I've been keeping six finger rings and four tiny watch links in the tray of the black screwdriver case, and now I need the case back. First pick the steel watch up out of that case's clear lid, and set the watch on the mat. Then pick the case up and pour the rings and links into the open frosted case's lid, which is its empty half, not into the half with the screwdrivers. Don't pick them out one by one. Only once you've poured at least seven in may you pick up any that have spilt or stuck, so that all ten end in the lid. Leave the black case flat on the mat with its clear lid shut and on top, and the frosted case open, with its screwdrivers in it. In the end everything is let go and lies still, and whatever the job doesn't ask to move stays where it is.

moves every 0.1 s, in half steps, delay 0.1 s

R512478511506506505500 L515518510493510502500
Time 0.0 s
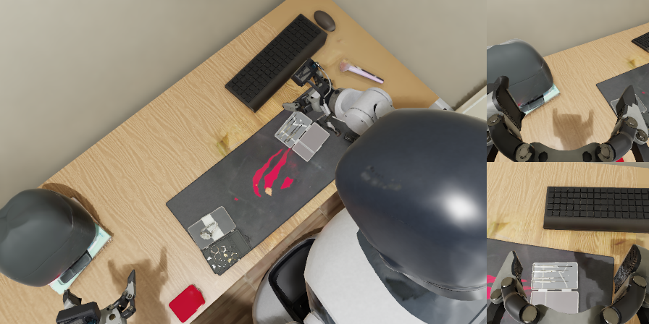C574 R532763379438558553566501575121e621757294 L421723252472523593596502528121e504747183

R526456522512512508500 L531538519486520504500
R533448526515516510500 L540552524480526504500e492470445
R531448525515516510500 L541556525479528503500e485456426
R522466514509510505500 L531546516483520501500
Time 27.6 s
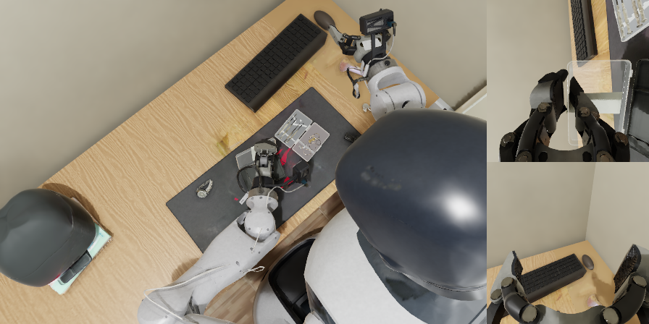C574 R562712404468503595595501532121e617758292 L511770342509522597511597477002e457721228

L503536500516500509499e528536498
L501532498512500505499
L501518498506500502499
L504514495491500495529
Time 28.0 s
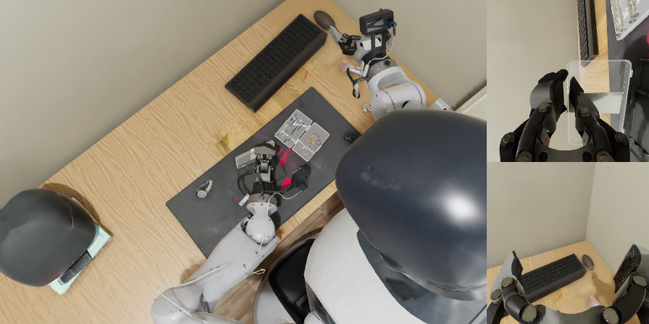C574 R562712404468503595595501532121e617758292 L511777342508510599505599490002e462728228

L505508494479500490529
L505502497472500486522
L499492504471500485506
L499488507469500484500
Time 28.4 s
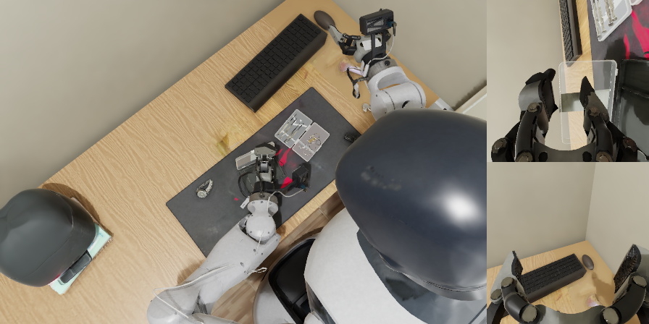C574 R562712404468503595595501532121e617758292 L512781341508523597511596476029e461726228

L496486507469500484500
L499486507470500482500
L496488507472500484500e492486503
L498490509471500485500e493488508
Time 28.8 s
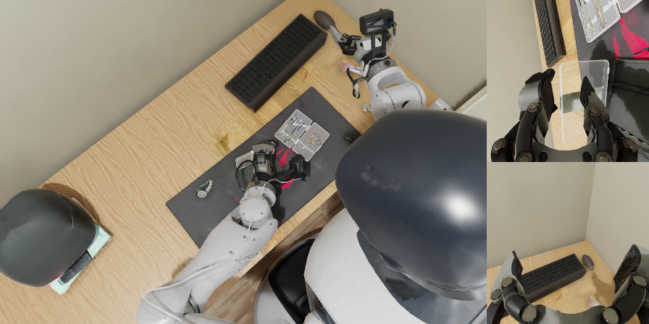C574 R562712404468503595595501532121e617758292 L512781341514548587523584450030e457720229

L496490507469498484500
L499488510469500484500
L498492509469500484500
L495494509471498485500
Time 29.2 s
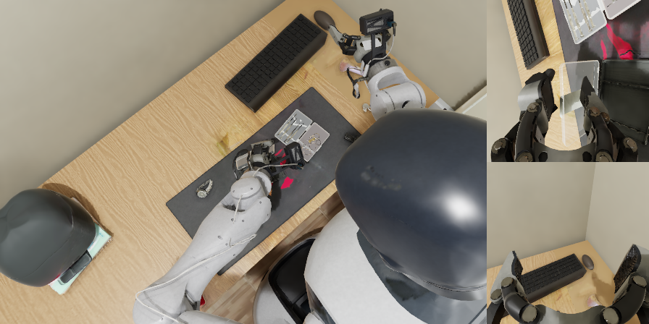C574 R562712404468503595595501532121e617758292 L512781341521566573532565432030e456718232

L498496509471498485500
L498496509468500485500
L496496510468500485500
L495496512471498485500e515498537
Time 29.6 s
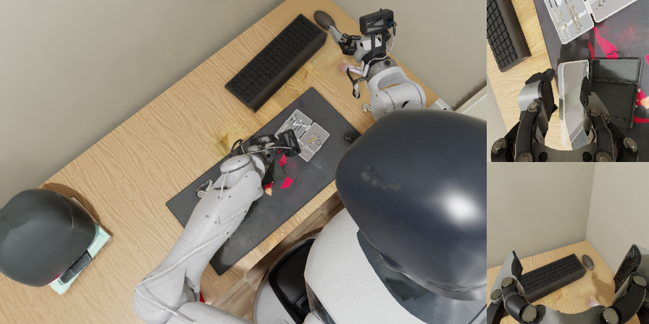C574 R562712404468503595595501532121e617758292 L512781340529579554538543418030e457715238

L496498507469498484500e518498537
L499500507473498485500
L496498510479498490500
L498498506490500496500
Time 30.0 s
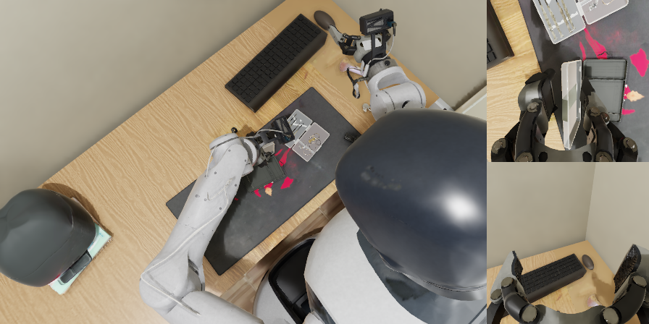C574 R562712404468503595595501532121e617758292 L512781340538585537542520412030e460714245

L498496506
hold
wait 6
L507498482
L515498465
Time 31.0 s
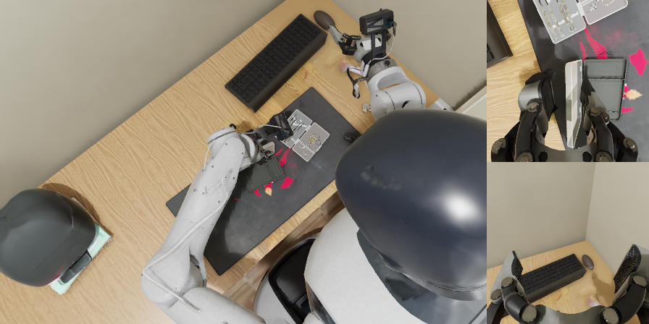C574 R562712404468503595595501532121e617758292 L512781341539585535542518411030e460713246

L525504444
L532510433
L526510446
L525522450
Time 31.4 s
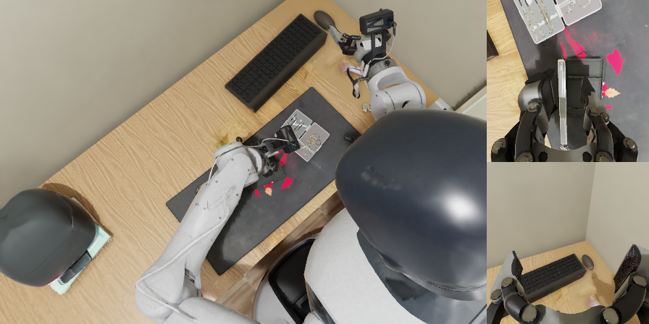C574 R562712404468503595595501532121e617758292 L516781331539585535542518411030e458714240

L522536447
L521530457
L515534468e507526477
L514544472e511532475
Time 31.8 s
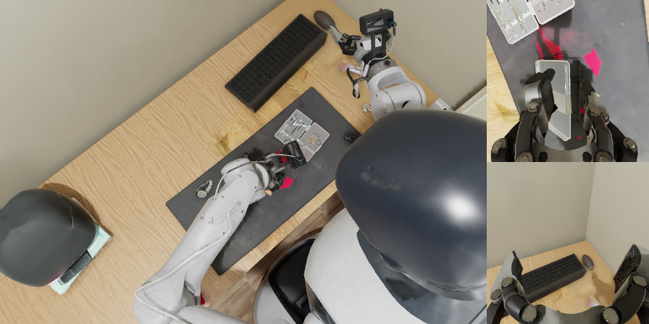C574 R562712404468503595595501532121e617758292 L520786323538585535542518411030e457717235

L514548472
L509536484
L501528493
L501522496
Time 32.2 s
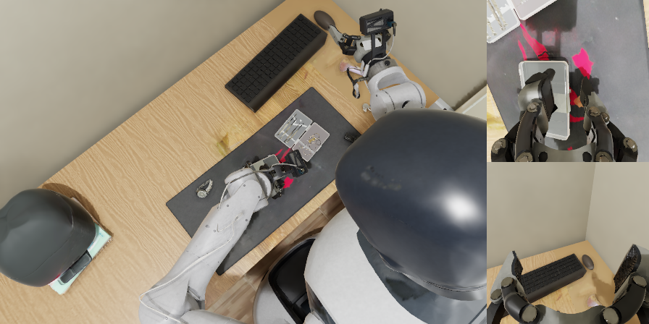C574 R562712404468503595595501532121e617758292 L522793320539585535542518411030e459721232

L501512498
L501506498
L500492497
L498478499
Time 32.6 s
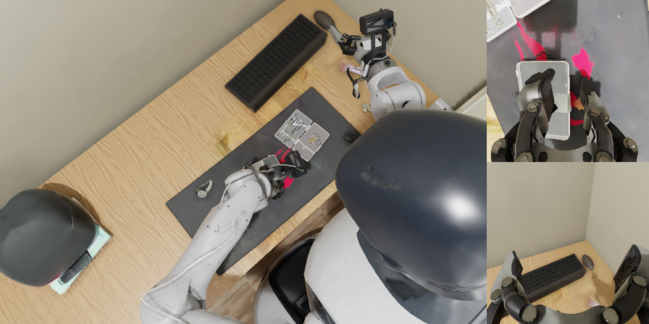C574 R562712404468503595595501532121e617758292 L522795320539585535542517411030e459722232

L498452506
L494434513
L496454510
L496484505e501504496
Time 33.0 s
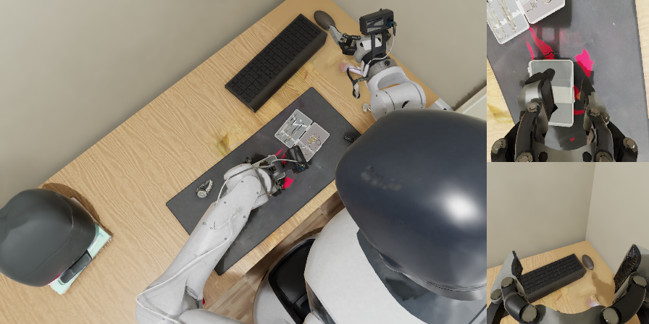C574 R562712404468503595595501532121e617758292 L521786321539585535542517411030e458719232

Le504508493
hold
hold
hold
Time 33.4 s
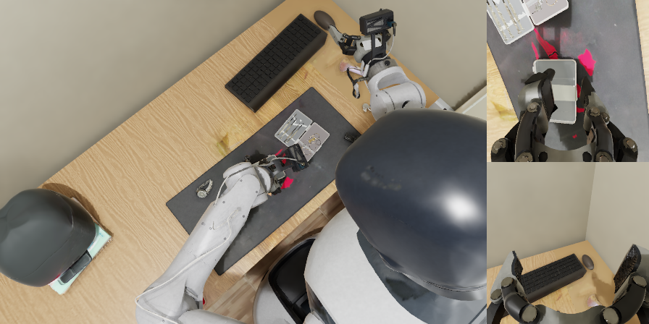C574 R562712404468503595595501532121e617758292 L521785321539585535542517411030e458720232

L509482511498494490510
L517462526497492479510
L521446542498490472520
L523440549496488468515
L521448542497490473516
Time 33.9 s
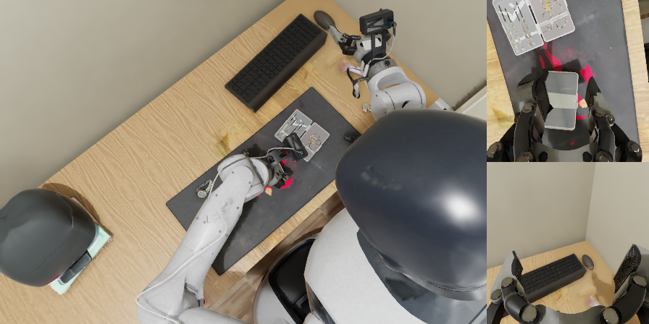C574 R562712404468503595595501532121e617758292 L525777326550579535549507413048e458720234

L515458534499492480509
L508478518499496489506
L502492507e506508502
hold
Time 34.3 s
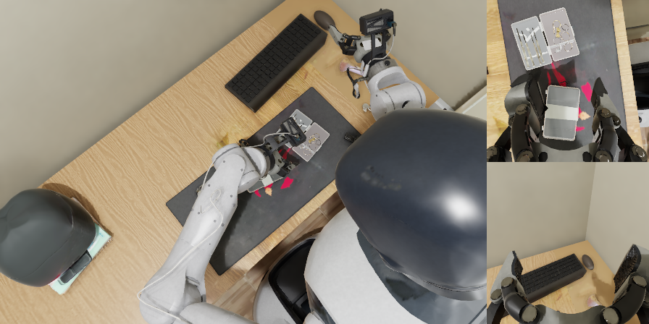C574 R562712404468503595595501532121e617758292 L528770331558573537554500416060e460720237

hold
hold
hold
hold
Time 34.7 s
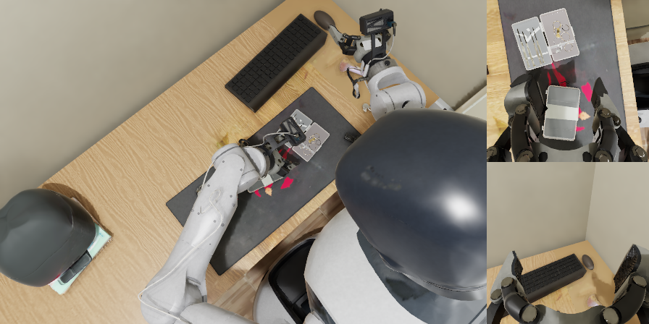C574 R562712404468503595595501532121e617758292 L528770332558573537554500416060e460720237

hold
hold
hold
hold
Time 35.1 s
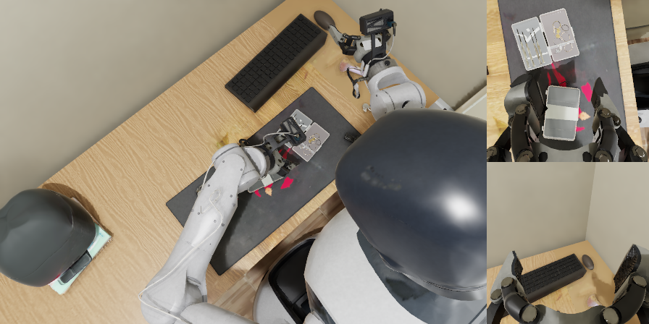C574 R562712404468503595595501532121e617758292 L528770332558573537554500416060e460720237

hold
hold
hold
hold
